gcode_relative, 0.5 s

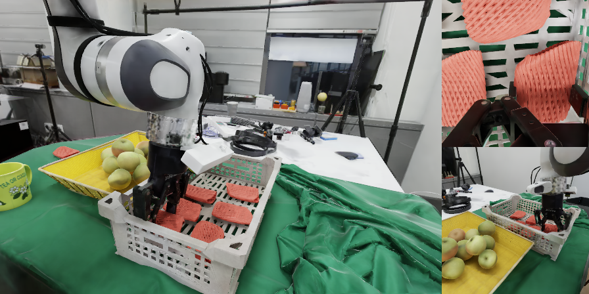R 370 -55 63, -16 5 -99, -99 -1 16, 61. Camera 93 -297 357, 86 38 -34, 42 -91 5

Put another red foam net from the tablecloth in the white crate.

G91 G1 X-0.4 Y0.0 Z0.8 A0.1 B0.4 C0.0 S75.6
